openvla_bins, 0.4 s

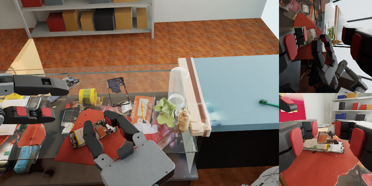R -136 95 788, -58 -54 61, 82 -42 39, 47. L -253 27 715, 76 5 64, 52 -63 -58, 106. Camera 676, -3 -71 -71

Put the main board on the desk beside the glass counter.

129 113 127 128 124 122 112 128 128 128 128 128 128 255
